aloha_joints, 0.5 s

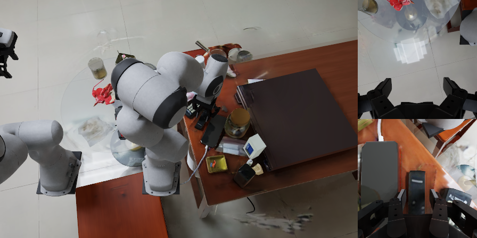R joints -33 -16 -9 -163 -9 128 128, 197 -432 123, -28 14 -95, 45 89 0, 40. L joints 8 -46 10 -147 9 102 59, 292 359 370, 0 2 -100, -100 1 0, 85. Camera -391 -327 1260, 45 1 -89, 0 -100 0
[0.137, -0.811, 0.179, -2.572, 0.150, 1.776, 1.029, 1.00, -0.577, -0.287, -0.158, -2.846, -0.162, 2.241, 2.225, 0.47]

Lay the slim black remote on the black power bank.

[0.137, -0.811, 0.179, -2.572, 0.150, 1.776, 1.029, 1.00, -0.587, -0.250, -0.163, -2.873, -0.164, 2.316, 2.228, 0.47]
